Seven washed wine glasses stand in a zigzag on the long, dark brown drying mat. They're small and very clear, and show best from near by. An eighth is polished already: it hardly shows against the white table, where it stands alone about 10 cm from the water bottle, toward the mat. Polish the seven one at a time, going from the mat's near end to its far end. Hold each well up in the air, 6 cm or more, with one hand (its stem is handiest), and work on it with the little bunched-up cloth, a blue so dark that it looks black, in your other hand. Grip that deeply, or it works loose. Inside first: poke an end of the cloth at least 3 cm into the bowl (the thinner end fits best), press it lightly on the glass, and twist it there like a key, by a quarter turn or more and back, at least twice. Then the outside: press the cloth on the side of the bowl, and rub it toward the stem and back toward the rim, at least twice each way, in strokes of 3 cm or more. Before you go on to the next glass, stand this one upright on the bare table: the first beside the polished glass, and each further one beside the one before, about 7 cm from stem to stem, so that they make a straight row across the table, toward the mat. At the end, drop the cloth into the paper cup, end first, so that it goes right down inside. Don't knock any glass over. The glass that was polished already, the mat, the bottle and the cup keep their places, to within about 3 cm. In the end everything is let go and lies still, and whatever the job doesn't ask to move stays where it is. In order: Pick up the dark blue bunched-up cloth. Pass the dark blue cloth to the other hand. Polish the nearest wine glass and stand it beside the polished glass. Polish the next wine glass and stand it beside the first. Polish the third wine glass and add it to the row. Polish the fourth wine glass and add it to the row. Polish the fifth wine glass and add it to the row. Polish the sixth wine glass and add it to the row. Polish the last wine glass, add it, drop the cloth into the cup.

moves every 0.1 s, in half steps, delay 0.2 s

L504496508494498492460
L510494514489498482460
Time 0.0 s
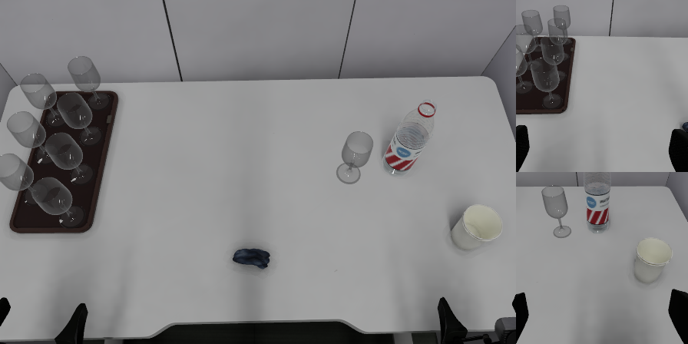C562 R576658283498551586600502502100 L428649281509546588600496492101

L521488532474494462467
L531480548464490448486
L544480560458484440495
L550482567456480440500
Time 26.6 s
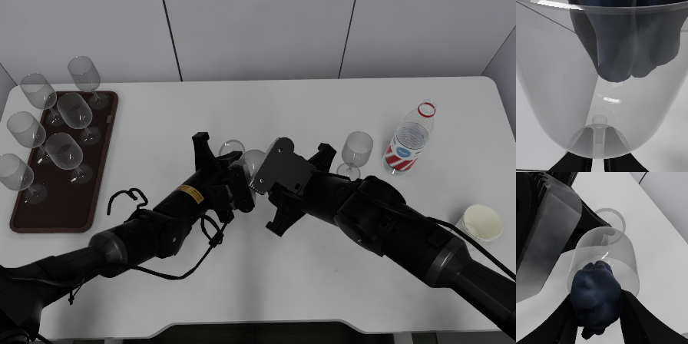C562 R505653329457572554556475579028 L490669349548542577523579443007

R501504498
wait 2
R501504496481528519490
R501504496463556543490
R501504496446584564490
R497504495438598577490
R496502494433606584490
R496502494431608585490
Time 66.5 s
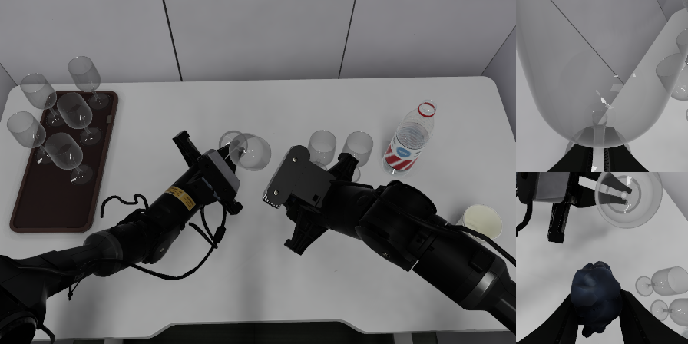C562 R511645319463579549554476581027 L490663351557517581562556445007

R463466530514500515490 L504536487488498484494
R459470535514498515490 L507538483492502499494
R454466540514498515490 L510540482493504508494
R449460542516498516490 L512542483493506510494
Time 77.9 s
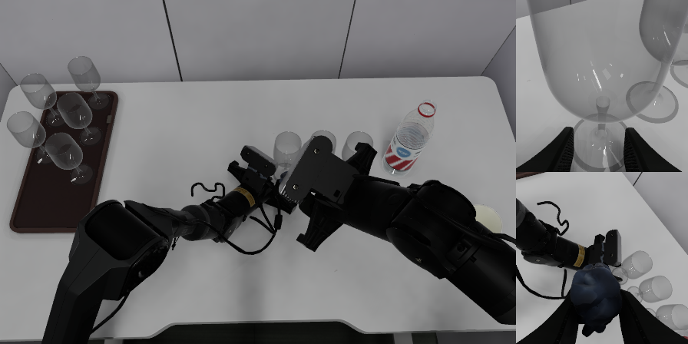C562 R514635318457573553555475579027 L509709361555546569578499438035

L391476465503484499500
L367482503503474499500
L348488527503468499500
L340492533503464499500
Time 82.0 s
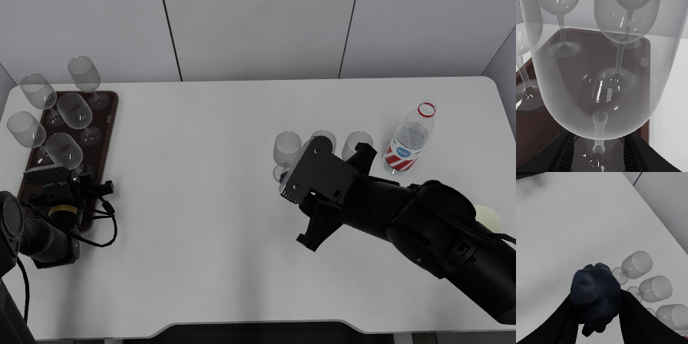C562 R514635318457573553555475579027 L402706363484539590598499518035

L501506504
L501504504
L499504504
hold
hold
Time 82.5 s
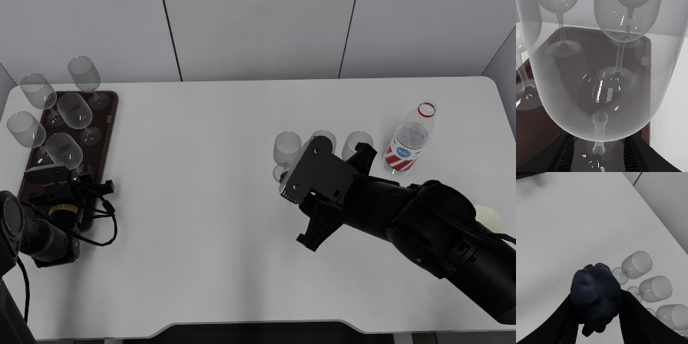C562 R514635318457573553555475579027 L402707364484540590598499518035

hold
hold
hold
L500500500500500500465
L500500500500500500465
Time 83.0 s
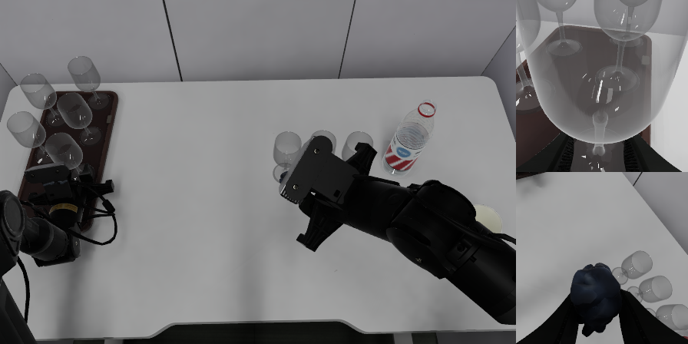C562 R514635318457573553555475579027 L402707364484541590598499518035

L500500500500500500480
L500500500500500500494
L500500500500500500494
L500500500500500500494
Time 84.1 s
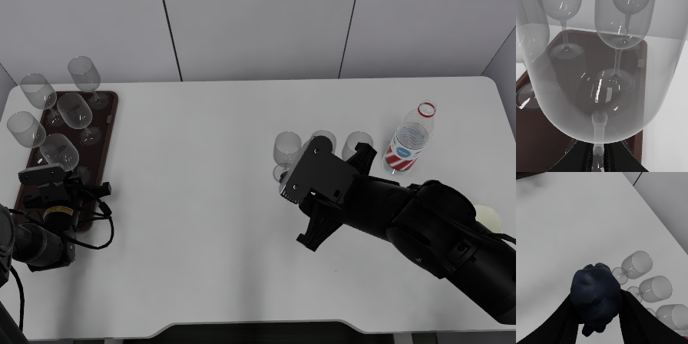C562 R514635318457573553555475579027 L403698356484542589598499518007

L598412464500538534494
L625434503502552545494
L633450524505556550494
L639460532509558549494
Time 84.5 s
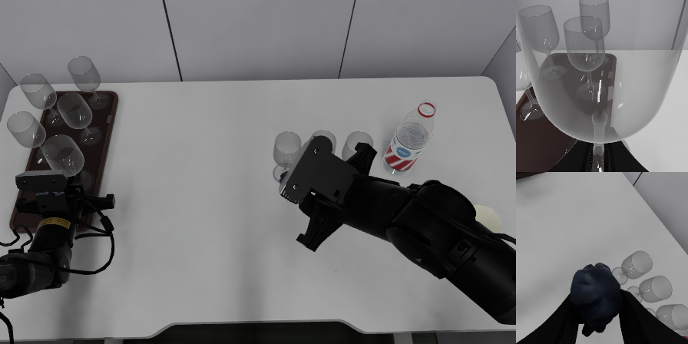C562 R514635318457573553555475579027 L417683349495540592599513500007

L642456535514558549494
R499506504 L645456526516556547494
R496510507 L648462518516556547494
R491520510 L647468507519554544494
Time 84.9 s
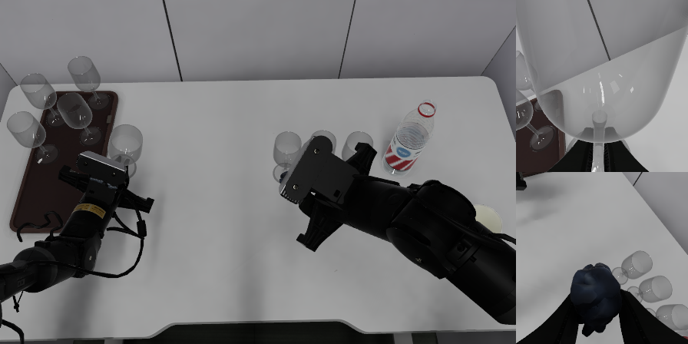C562 R514635318457573553555475579027 L442677354517537591586541468007

R489526515 L647470499520552542494
R491522514 L647468488523552541494
R494516511 L647468482525552540494
R498508508 L629470478523546533494
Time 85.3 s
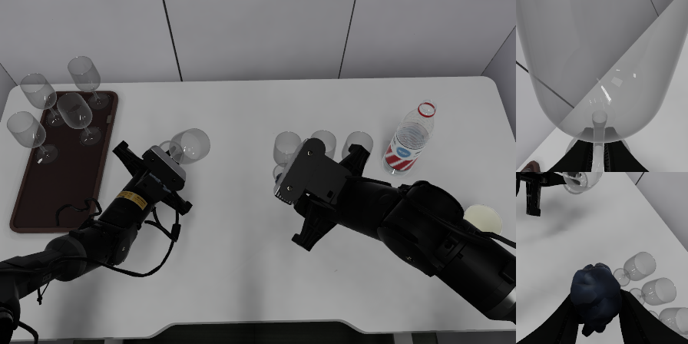C562 R512639320457573553555475580027 L467673354537535586559563449007

R500502506 L615474476522540528494
R503500505 L583480478517530520494
R503500503 L558484483513522513494
R503498503 L530488493508512507494
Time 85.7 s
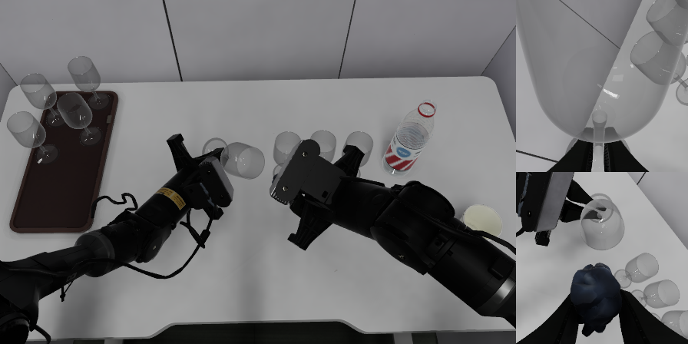C562 R511640320457573553555475580027 L486670351551533579534577445007

R503498503 L516490497506506502494
R503498503 L509492499
L508492501
L506490500
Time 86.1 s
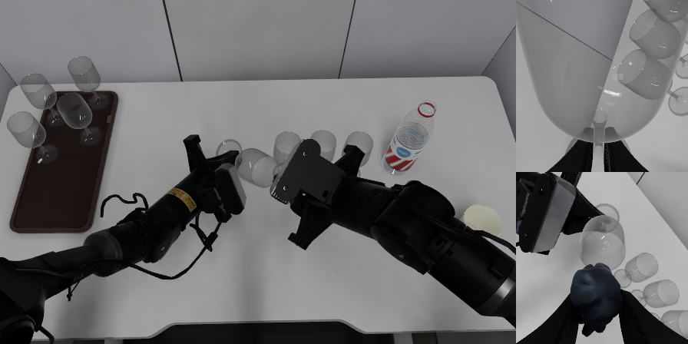C562 R511640321457573553555475580027 L489670350554533577529579446007

L506490500
L506490500
L504490499
L502492501
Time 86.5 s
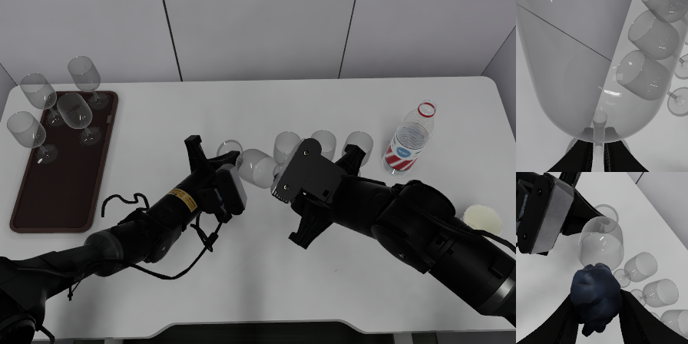C562 R512640321457573553555475580027 L489670350554533577529579445007

L501492503
L499494502
L500496500
hold
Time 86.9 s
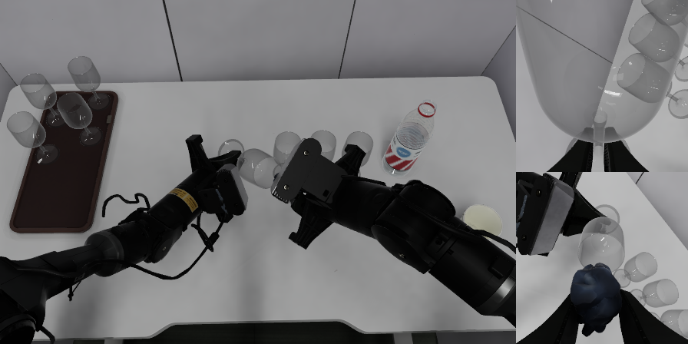C562 R512640321457573553555475580027 L490669350555533577529579446007

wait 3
R491504510
R481510519
R467524536
R457536547
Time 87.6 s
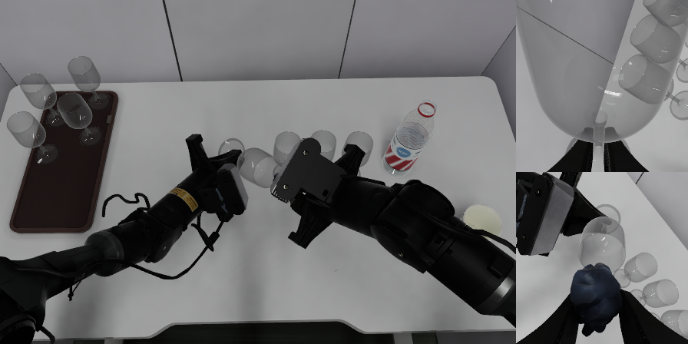C562 R511641322457573553555475580027 L490669350555532577529579446007

R462548545
R469554536
R486544518
R499538504
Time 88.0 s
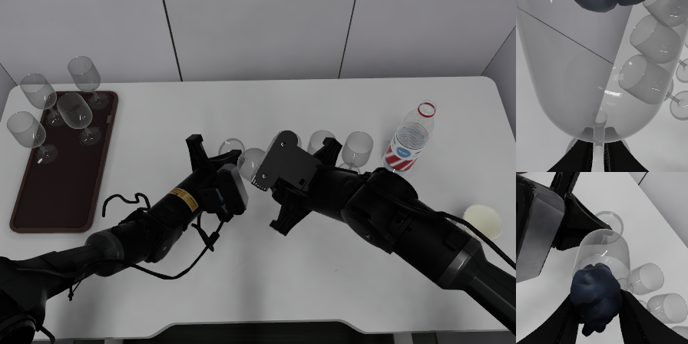C562 R504648329457573553555475580027 L490669350555532577529579446007

R503524499
R503514497
R505512497
R504510495
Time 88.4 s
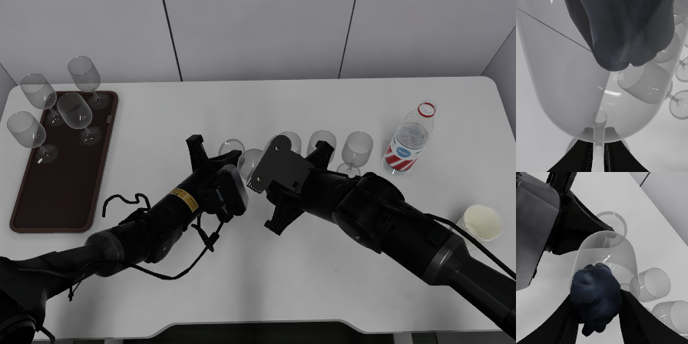C562 R504652329456572553555475580027 L490669350555532577528580446007

R506510496
R506510496
R504510495
R503508497
R503506497
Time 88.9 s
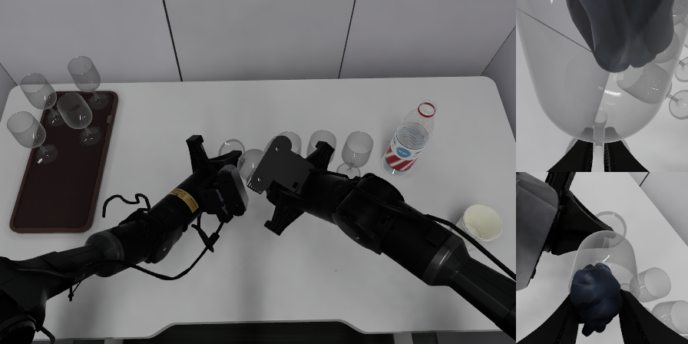C562 R504652330456572554555475579027 L490669349555533577528579446007

R503506497
R503506497
R503504497
R501504496
R501504498
R503504499
R503504499
R501504498
R501504498
R501504498481530521490
R503502497463558543490
R503502497447586567490
R501504496437598578490
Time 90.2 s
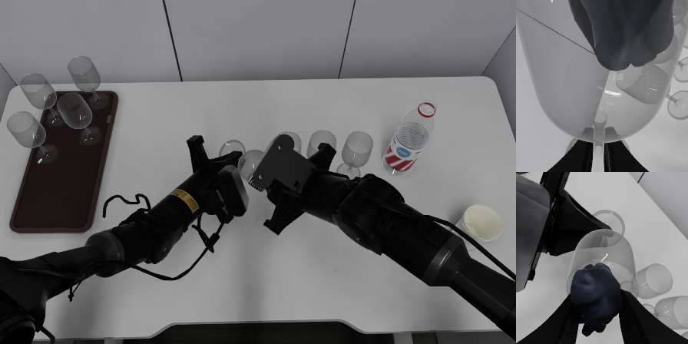C562 R505653330457573554567486573027 L490669349555533577528579446007

R499504496433606584490
R497502497433608585490 L499498504
R497502497432608587490 L499498504
R496500499432608587490 L499498504
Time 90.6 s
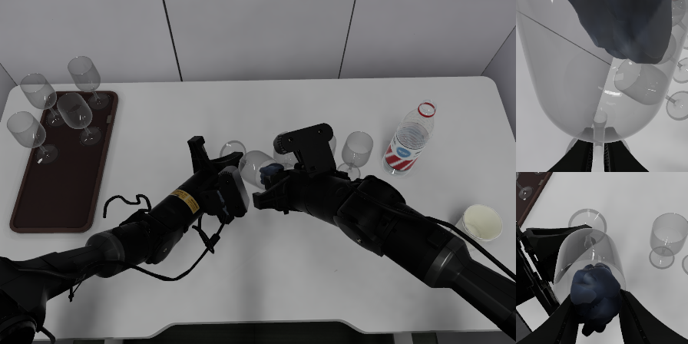C562 R505653329458573554590539519027 L491669349555533577528579446007

R498500499436602580490 L497498503
R497498501440594575490 L497498503
R497500501478534529490 L499498504
R499500502514476482490 L497498503
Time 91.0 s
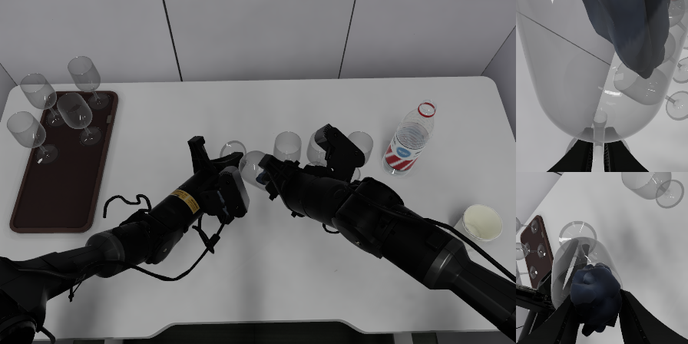C562 R504653328456572554556569453027 L491669349556533576528579446007

R499500502545428445490 L497498503
R499500502559404427490 L499498502
R499500502566394418490
R501500503567392415490
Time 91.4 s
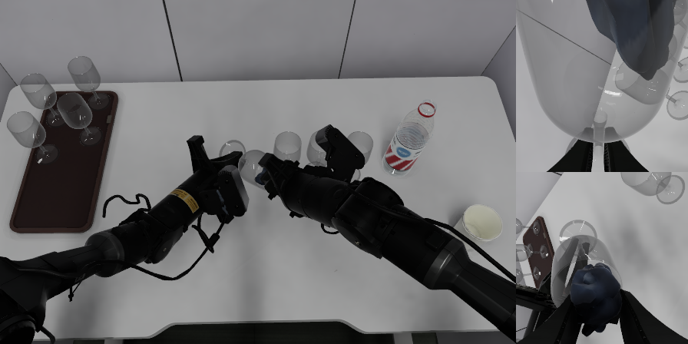C562 R504653328456572554577561480027 L490669349555533577528579446007

R501500503567392415490
R501500503567392415490
R499500502564398420490
R500502500560404425490
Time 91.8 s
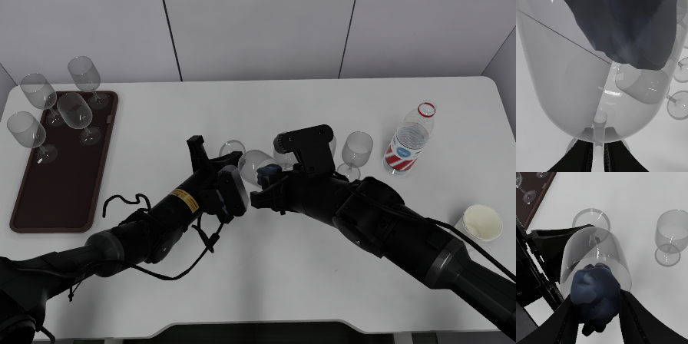C562 R504653329456572554586515549027 L490669349555533577528579446007

R500502500521466473490
R502504501484524518490
R502506501452574558490
R501506498438596575490
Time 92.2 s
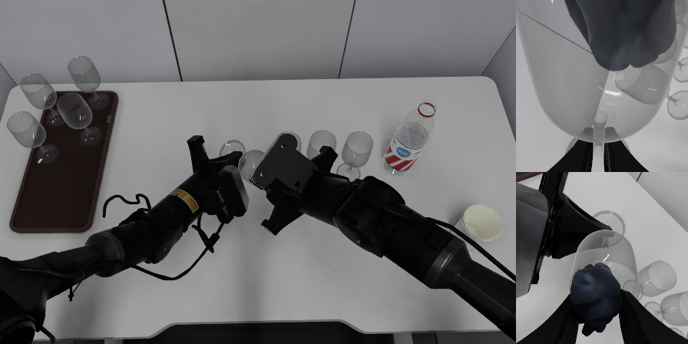C562 R504652329456572554568487573027 L490669349555533577528579446007

R501506498431606583490
R501504498431608585490
R500502500431610585490
R498502499430610587490
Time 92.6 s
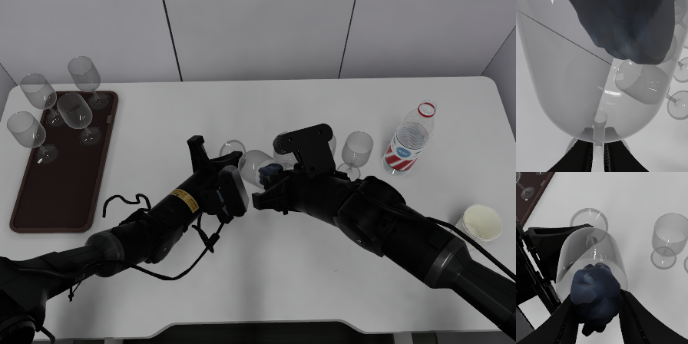C562 R505653329457572554590539520027 L490669349555533577528579446007

R498500499436602580490
R497498501440594575490
R497500501479532527490
R498502499514476482490
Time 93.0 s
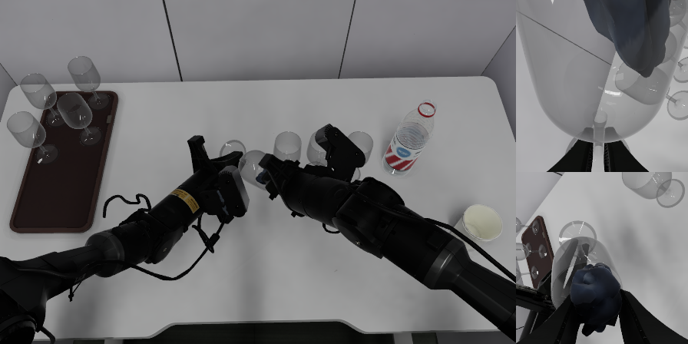C562 R504653329456572554555569453027 L491669349555533577527580446007

R499502502546428443490
R499502502560404425490
R499502502567394416490
R499502502567392415490
